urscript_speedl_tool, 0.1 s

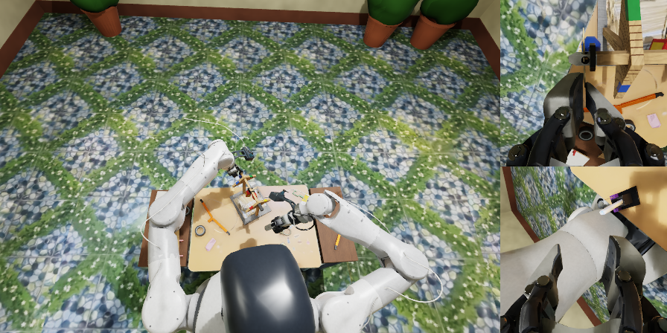R 103 1030 253, -71 68 -17, 63 73 28, 42. L -49 1115 544, 22 97 12, 46 1 -89, 0. Camera 1324, 2 89 46, 100 -2 0

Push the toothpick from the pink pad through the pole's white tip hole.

speedl(in_tool([0.000, 0.000, 0.000, 0.00, 0.00, 0.00]), a=5) # right
rq_move(169) # right
speedl(in_tool([0.000, 0.000, 0.000, 0.00, 0.00, 0.00]), a=5) # left
rq_move(255) # left
